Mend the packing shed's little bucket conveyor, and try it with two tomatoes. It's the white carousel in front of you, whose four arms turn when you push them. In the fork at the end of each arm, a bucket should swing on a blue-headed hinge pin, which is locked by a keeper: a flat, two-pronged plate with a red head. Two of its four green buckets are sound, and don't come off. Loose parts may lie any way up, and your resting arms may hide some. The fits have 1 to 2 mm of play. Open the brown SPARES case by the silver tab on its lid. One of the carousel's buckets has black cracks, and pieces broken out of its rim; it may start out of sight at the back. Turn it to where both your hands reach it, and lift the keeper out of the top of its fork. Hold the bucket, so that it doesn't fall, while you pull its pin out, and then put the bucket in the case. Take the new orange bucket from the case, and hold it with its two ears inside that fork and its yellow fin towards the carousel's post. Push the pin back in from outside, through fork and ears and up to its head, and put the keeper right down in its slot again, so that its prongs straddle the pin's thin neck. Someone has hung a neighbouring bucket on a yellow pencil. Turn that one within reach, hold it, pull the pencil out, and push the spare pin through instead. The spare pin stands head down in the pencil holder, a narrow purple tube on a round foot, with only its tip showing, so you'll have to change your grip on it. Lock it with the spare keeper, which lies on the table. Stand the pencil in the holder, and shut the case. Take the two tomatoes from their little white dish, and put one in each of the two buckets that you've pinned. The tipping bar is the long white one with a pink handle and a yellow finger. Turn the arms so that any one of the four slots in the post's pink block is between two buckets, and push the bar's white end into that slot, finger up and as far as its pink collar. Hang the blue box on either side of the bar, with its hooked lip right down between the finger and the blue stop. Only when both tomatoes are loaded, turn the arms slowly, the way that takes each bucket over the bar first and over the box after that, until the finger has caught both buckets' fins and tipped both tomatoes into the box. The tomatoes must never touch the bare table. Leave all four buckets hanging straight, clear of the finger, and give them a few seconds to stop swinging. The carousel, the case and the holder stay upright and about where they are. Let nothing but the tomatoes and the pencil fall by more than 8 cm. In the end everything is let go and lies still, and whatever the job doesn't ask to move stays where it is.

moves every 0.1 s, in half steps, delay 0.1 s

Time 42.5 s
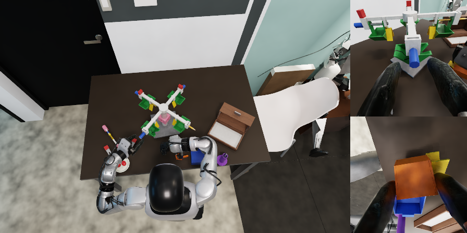C563 R508784339515599501481502598052e532718327 L455752348558525578581498441037e423753271

R500518500
R503514500
R503510500
R500500500
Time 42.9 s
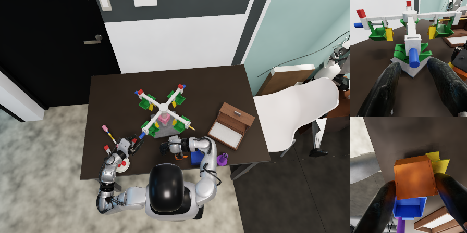C563 R507785339514599501481501598052e531719327 L455752348558525578581498441037e423753271

hold
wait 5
R496502499500500500508
R490504498
R484506498
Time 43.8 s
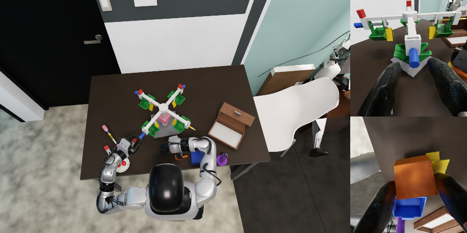C563 R507785339515599501481502598052e531719327 L455752348558525578581498441037e423753271

R483508497
R480508497
R483508497
R485508495
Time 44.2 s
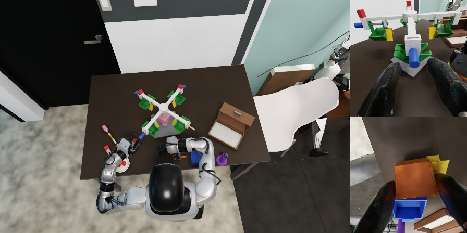C563 R505786339515599502481501598052e528720327 L455752348558525578581498441037e423753271

R485510495
R485512495
R483514494
R485512495
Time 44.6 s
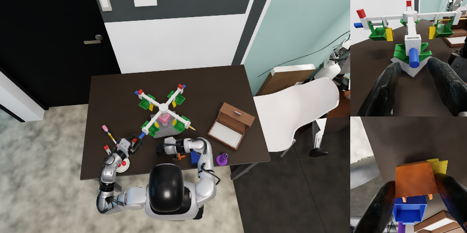C563 R502787338515599502480501598052e526721327 L455752348558525578581498441037e423753271

R487512496
R490512496
R489514494
R489516494
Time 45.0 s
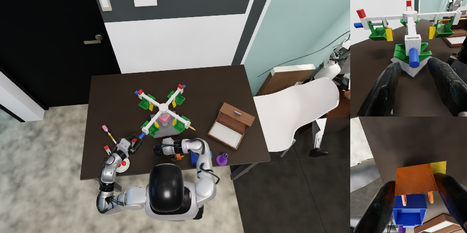C563 R500789338515599502480501598052e523723326 L455752348558525578581498441037e423753271

R487516496
R487516496
R490516496
R490514496
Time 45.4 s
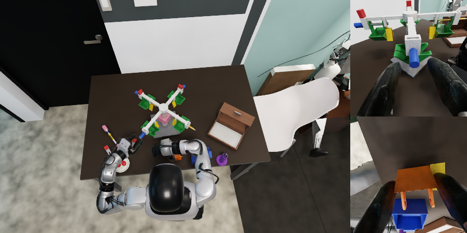C563 R497790338515599502481501598052e521724326 L455752348558525578581498441037e423753271

R489512494
R487512493
R490512493
R490514493
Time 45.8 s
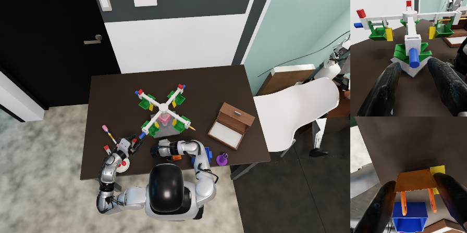C563 R495791337514599503481500598052e519725325 L455752348558525578581498441037e423753271

R487514493
R487516493
R490514493
R492516494
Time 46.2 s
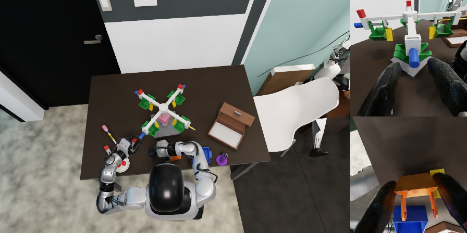C563 R492793337514599503481500598052e516726324 L455752348558525578581498441037e423753271

R492518494
R490520493
R494516494
R500512494
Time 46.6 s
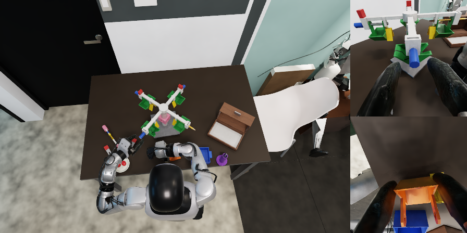C563 R490795337514599503480500598052e514728323 L455752348558525578581498441037e423753271

R503508494
R503508494
R503508494
R503508494
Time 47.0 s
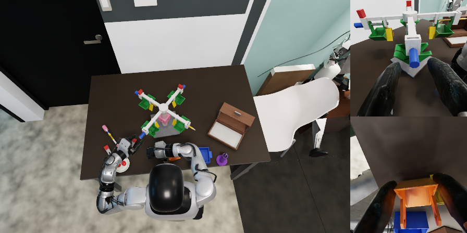C563 R490795337514599503480500598052e514728323 L455752348558525578581498441037e423753271

R504506496
R503502497
hold
hold
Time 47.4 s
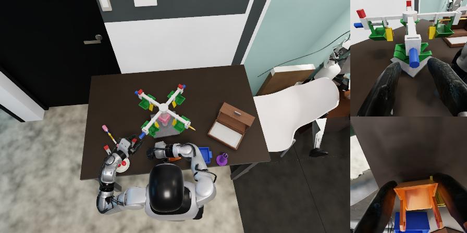C563 R490796336514599502481501598052e514729323 L455752348558525578581498441037e423753271

hold
R500498500500500500519
R500498500500500500519
R499476501500500500512
R499454501
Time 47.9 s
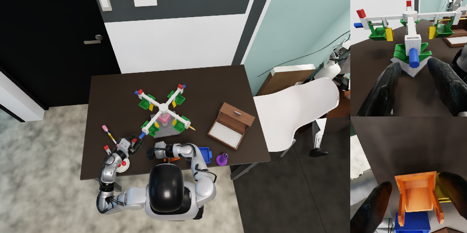C563 R490796336514599501481501598069e514728323 L455752348558525578581498441037e423753271

R497426503501502507500
R494414500503506514500
R489418503502516537500
R479426507505522557500
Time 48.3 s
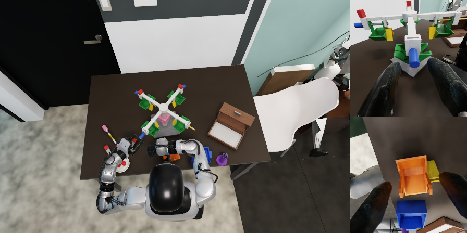C563 R491785337510600502484500599070e520723325 L455752348558525578581498441037e423753271

R477428517507530574500
R471424522513530579500
R471422533517534581500e597544476
R471420539521534582500e584546466
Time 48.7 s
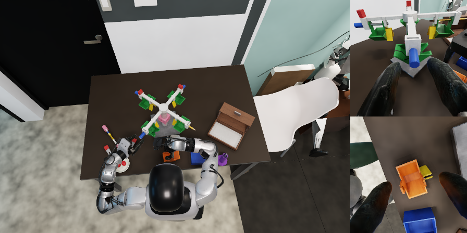C563 R490777339472596506506495600070e537728325 L455752348558525578581498441037e423753271

R470418546523542578500
R465416550524548574500
R464418563524554565500
R466426569523556558500
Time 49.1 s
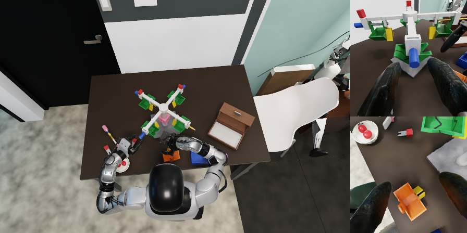C563 R485768345440575528535494593070e546739318 L455752348558525578581498441037e423753271

R465446564516544548500
R465462559509530541500e483522491
R478478541507516524500e496504499
R488488520504508513500
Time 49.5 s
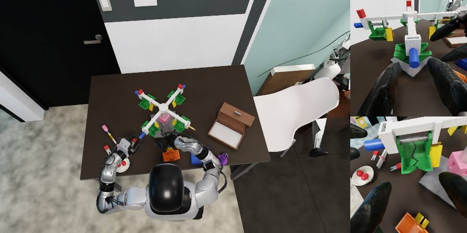C563 R478761355431555547557501582070e542747314 L455752348558525578581498441037e423753271

R494490506
R496492501
R494492500
R496492499
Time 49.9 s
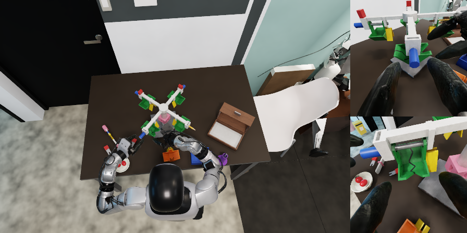C563 R477761356431553550559502581070e542747314 L455752348558525578581498441037e423753271

R496494499
R497494500
R497496500
hold
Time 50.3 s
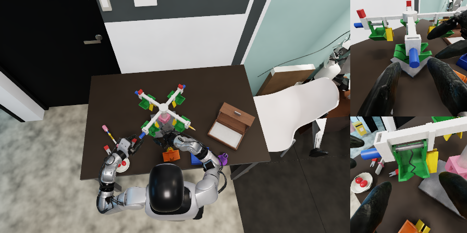C563 R477760356431552550559501581070e542747314 L455752348558525578581498441037e423753271

hold
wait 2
R486508511 L510506513
R473518521501500501500 L522512526501500501500
R467528529 L529520536
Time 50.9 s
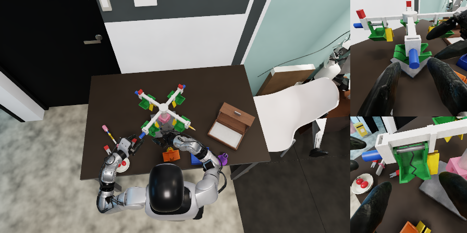C563 R475760357430551550559502581070e541747315 L456752349558525578581498441037e423753272

R468532531503500500500 L529524536
R480520519 L518518522
R493512510 L510512510
R500504503 L503504503
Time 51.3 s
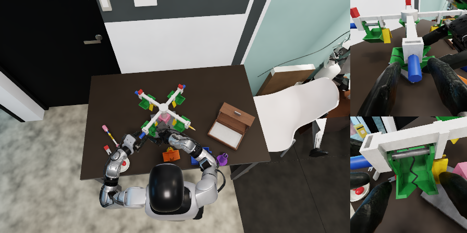C563 R470764361430550550559502581070e538747316 L460754354558525578581498441037e424755277

hold
hold
hold
hold
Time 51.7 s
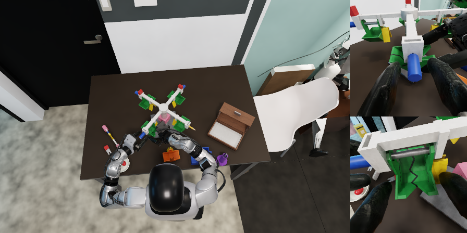C563 R470764361430550550559502581070e538747316 L460755354558526578581498441037e424755277

R500500500501500499460 L500500500501498501463
R500500500501500499460 L500500500501498501463
R500500500501500499460 L501500499501500501478
R500500500500500500460 L501500499500500500485
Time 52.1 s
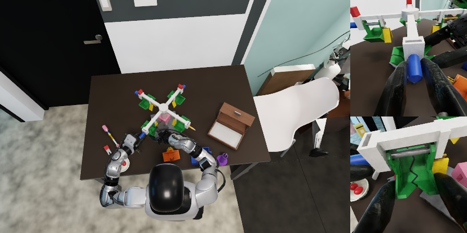C563 R470765361430550550559501581052e538747316 L460755355557525578581499442016e424755277

R500500500500500500460 L501500499500500500485
R500500500500500500460 L501500499500500500485
L492500483
L481500471
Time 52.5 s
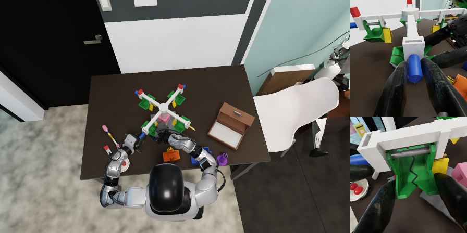C563 R470765361430550550559501581052e538747316 L460755354556525579581499442016e424755276

L471498461
L468498458
L465498456
L465498456
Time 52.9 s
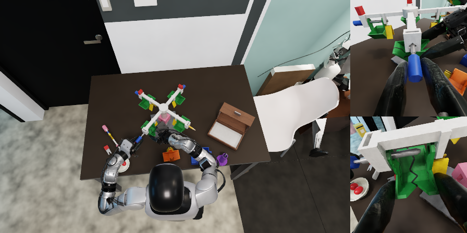C563 R470765361430550550559501581052e538747316 L455755348556525579581500442016e424754269

L468498458
L470498463
L481498477
L489498488
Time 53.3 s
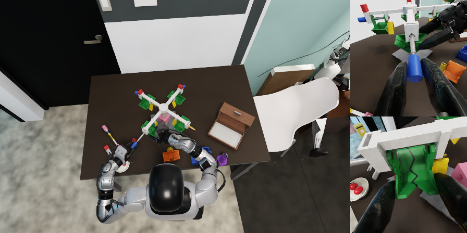C563 R470765361430550550559501581052e538747316 L450755341556525579581500442016e424752261

L496498499
hold
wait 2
R514502489
R530506479
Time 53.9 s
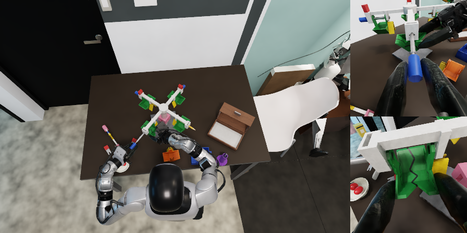C563 R471765361430550551559501581052e538748315 L450755340556525579581500442016e425752260

R542510468
R543510467
R560520456496520507490
R573528440490538513490
